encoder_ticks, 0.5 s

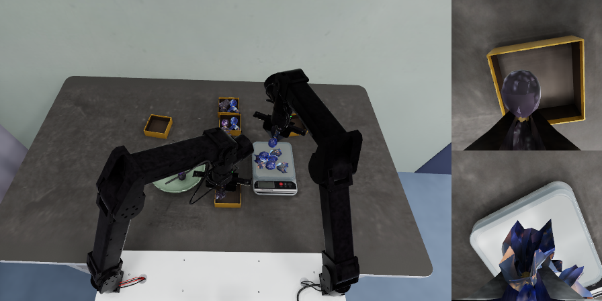R joints 18 131 128 -86 1 45, 427 -175 107, -3 0 -100, -47 -88 1, 12. L joints -49 117 95 -66 -1 -40, 255 1 64, -1 0 -100, -17 -99 0, 13. Camera -105 -11 827, 55 0 -83, 1 -100 0
2254,3535,3502,1071,2055,2561,12,1486,3376,3126,1299,2033,1589,13

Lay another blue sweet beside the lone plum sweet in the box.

2260,3524,3499,1072,2059,2551,0,1487,3401,3085,1361,2025,1579,0
